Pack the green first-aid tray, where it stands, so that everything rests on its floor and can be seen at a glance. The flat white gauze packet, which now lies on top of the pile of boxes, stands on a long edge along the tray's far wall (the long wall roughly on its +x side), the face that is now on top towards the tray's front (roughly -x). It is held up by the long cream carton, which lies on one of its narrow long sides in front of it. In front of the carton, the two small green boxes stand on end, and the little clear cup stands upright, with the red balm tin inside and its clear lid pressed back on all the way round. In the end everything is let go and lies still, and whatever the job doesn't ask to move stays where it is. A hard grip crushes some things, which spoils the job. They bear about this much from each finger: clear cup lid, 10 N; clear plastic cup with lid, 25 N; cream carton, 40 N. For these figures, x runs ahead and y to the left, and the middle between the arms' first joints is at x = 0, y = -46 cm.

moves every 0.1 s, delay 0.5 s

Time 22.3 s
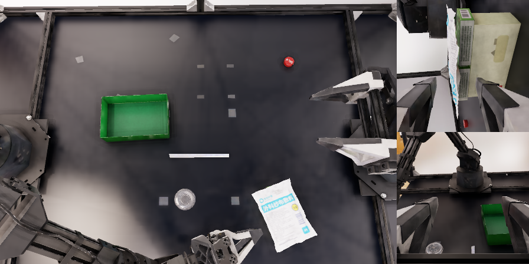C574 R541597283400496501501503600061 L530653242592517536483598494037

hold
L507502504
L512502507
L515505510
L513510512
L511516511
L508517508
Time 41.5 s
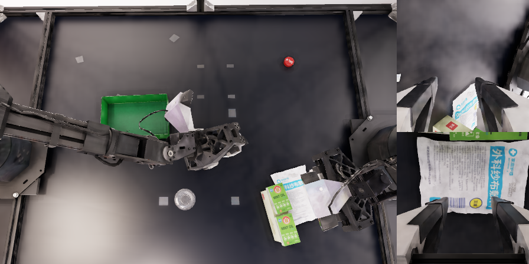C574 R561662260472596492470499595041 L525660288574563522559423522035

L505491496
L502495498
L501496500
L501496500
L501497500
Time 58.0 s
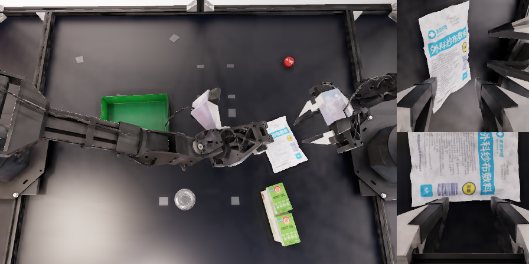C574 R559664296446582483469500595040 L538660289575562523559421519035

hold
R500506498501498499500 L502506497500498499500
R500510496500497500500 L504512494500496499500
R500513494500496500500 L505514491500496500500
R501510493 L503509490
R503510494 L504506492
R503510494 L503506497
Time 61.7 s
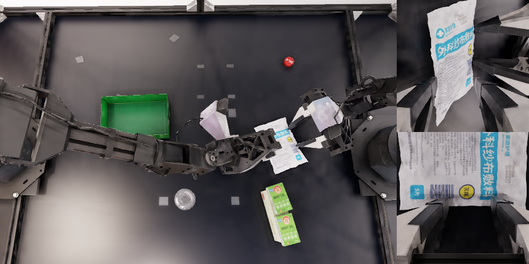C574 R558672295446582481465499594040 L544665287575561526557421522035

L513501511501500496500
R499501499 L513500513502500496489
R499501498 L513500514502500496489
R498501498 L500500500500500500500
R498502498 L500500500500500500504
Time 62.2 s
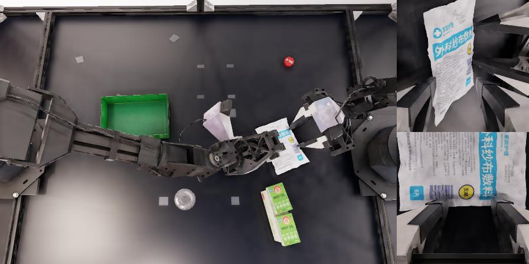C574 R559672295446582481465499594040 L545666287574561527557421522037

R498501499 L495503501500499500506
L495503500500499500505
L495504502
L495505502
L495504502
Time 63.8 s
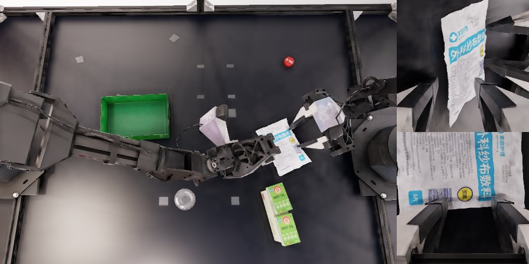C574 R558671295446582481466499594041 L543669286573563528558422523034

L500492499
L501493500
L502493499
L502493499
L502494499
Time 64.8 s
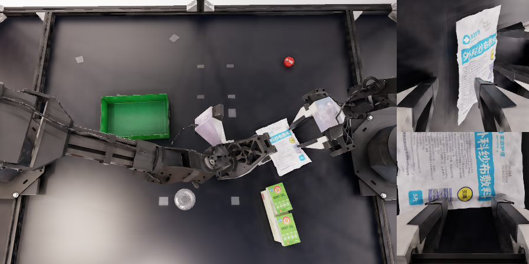C574 R558671295446582481466499594041 L539669286568567529562426526034

hold
hold
hold
hold
hold
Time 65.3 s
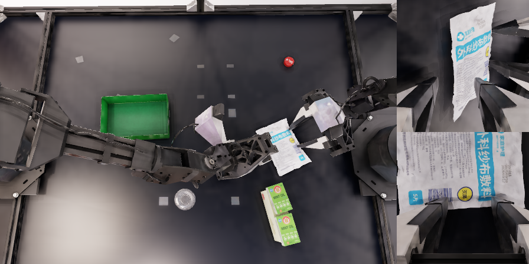C574 R558671295446582481466499594041 L540667286569567529561425526034

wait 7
L500501500
L500502501
L500503500
L500505500
L500506500
L500507500
L499510500
L499511500
L499512500
L498513499
L497516501
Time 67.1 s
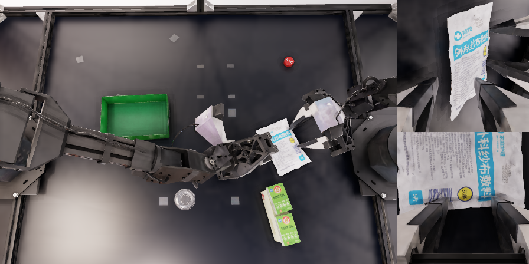C574 R558671295446582481466499594041 L540667286570566529560425526034

L498516500
L497518501
L497518501
L497518500
L496517500
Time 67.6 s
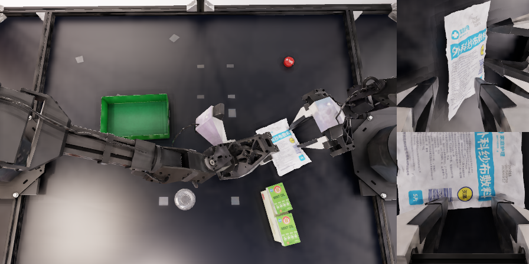C574 R558671295446582481466499594041 L541666286570565529559424526034

L497515500
L496516501
L496516500
L497512500
L498508501
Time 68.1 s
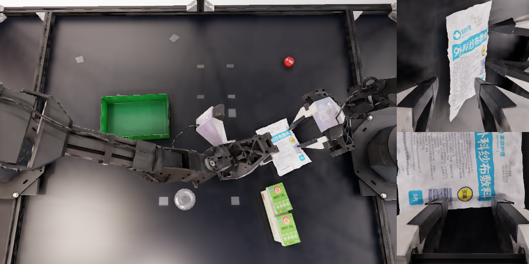C574 R558671295446582481466499594041 L541667286571565528559424526034

L500500500500500500500
L500500500
L500499501
hold
L501500500
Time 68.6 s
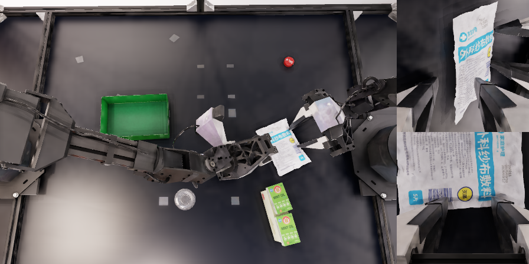C574 R558671295446582481466499594041 L541669286570565528560424526034

L502500500
L504498500
L506498500500499501500
L507498501
L507499502
L507498504
L507499503
L507499504
L508498506
L507499507
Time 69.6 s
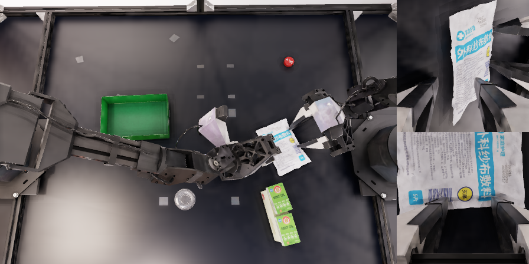C574 R558671295446582481466499594041 L542669285569566529561425526034

L506499506
L504498507
L502499506
L502499506
L502498507
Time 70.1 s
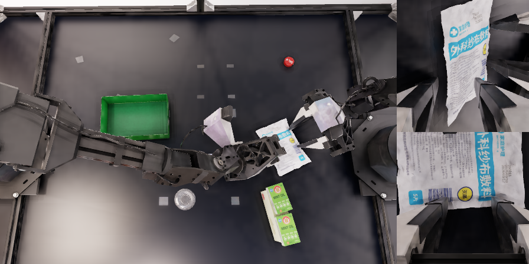C574 R558671295446582481466499594041 L544669285569566528561425526034

L502499505
L501498505
L500499504
L501498503
L501498501
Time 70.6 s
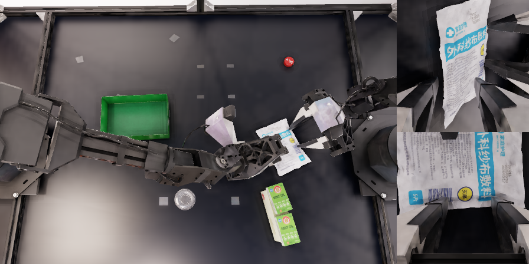C574 R558671295446582481466499594041 L546669285569566528561425526034

L501498499
hold
hold
hold
L501498498
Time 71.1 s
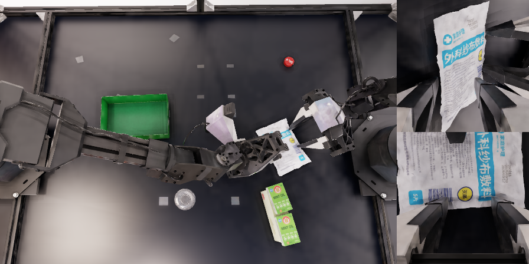C574 R558671295446582481466499594041 L546669287569566529561425526034

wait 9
R499501500 L501498501500500499500
R499500500 L502497501
L503494501501501498500
L504492502
L504493502
L506493503501500497500
R499499500 L509492504501500496500
L509491503501500496500
R498499501 L510491505501500497500
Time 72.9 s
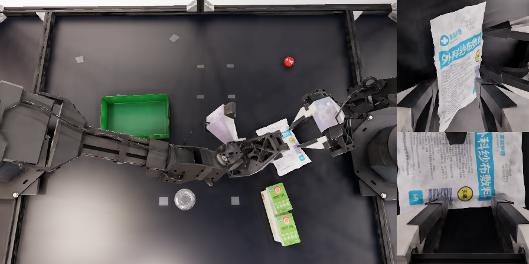C574 R559671295446582481466500594041 L546668287570566529560425526034

R498499500 L511491507501500496500
L511490506501500496500
R498499501 L511491507501500496500
R498499501 L511491508501500496500
R498499500 L509490508501500497500
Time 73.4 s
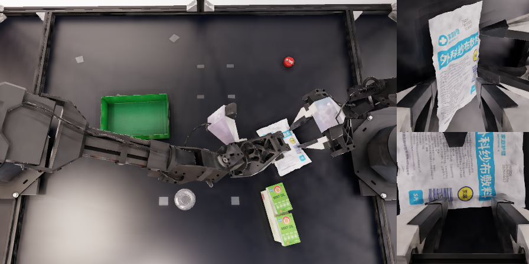C574 R559671295446582481466499594041 L547668287571564530559423525035

R498499501 L507490508
R498499501 L506490508
R498499501 L506491508
R498499501 L505491509
R498499500 L505491509
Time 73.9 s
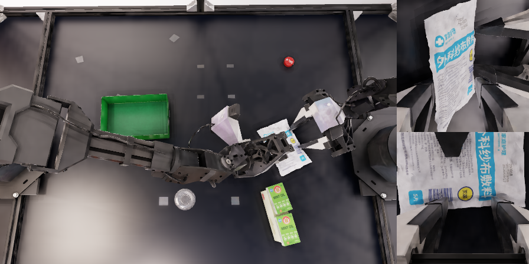C574 R559671295446582481465500594041 L550668287572562530558422524035

R498499501 L504492509
R498499501 L504493508
R498499501 L503492508
R498499501 L503493508
R498499501 L503493508
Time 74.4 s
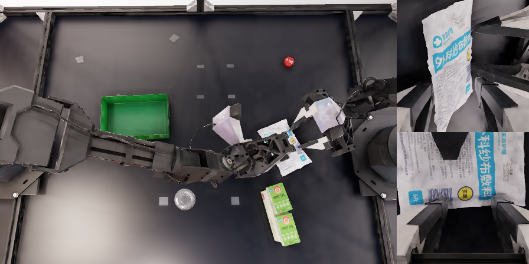C574 R559671295446582481465500594041 L550668287573562530557422524035

R498499500 L503493508
R498499501 L503494508
R498499501 L503494508500499498494
R498499501 L502494508500499498494
R498499501 L503494507500499498489
R498499501 L502494508501500499489
R498500501 L502494508501500499489
R498499500 L502494508501500499489
R498500501 L503492508501500498489
R498499501 L503492507501500498489
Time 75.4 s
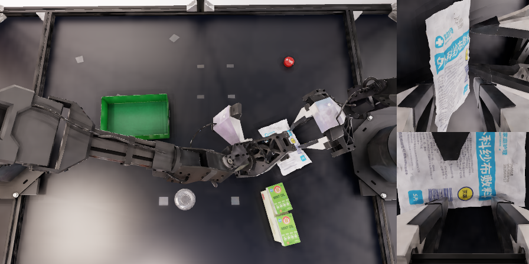C574 R559671295446582481465499594041 L551667287573562530557421524031

R498500501 L503491507501500498491
R498500500 L502492508501500499493
R498500500 L502491507501500499493
R498500500 L503490507501499498495
R498500500 L503491508501500498495
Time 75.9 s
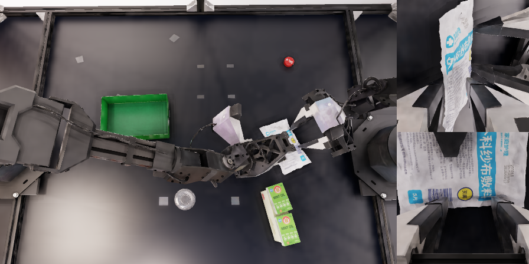C574 R559671295446582481465499594041 L551668287573562530557421524016

R498500500 L503490507501500498504
R498500500 L502492508
R497500501 L502491508
R498500500 L502492508
R498500500 L502492508
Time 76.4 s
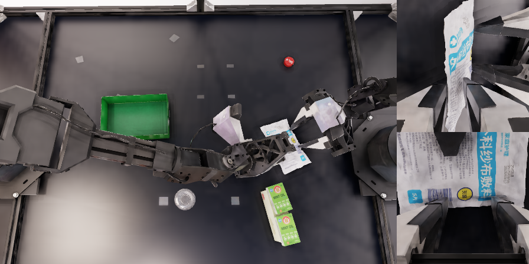C574 R559671295446582481465499594041 L551668287573562530557421524011

R498500499 L502491508
R498500500 L502492508
R498500500 L502491507
R498500500 L502492508
R497500501 L502492507
R498500500 L502492508
R498500500 L502492507
L502492507
R498499500 L501492507
R500498501 L500494504
R500497501 L499495504
R503493503 L497496502
R506490504 L497495501
R510484507 L495494500
R511481509 L493493499
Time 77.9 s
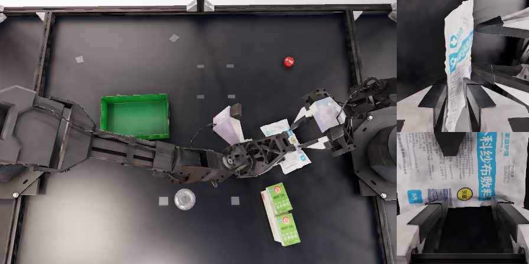C574 R559671295446582481465499594041 L551668287573561530556421524011

R509484509 L493492496
R505487508 L493487495
R502490507 L492486494
R500491508 L491486494
R499491508 L492487493
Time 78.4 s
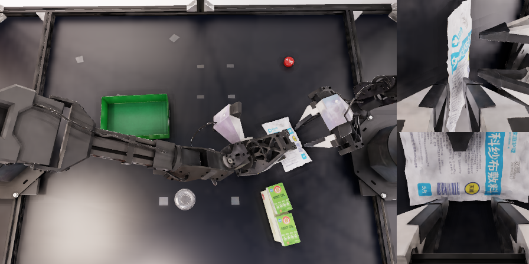C574 R562668295447583480464500593041 L551667288574560531555420523011

R498491508 L492490492
R497493508 L492490493
R496494508 L492491492
R496495508 L492491492
R496495507 L493494492
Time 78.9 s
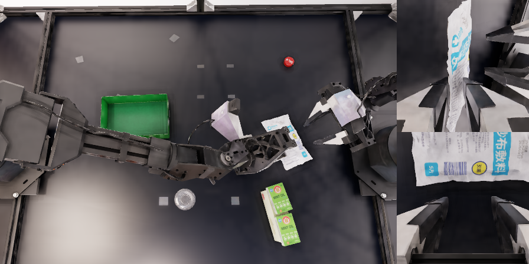C574 R566664296448583479463501593041 L550663289574560531555420524011

R496495507 L494496492
R496496506 L494498491
R498497504 L494498492
R498498502 L494499491
L495498491
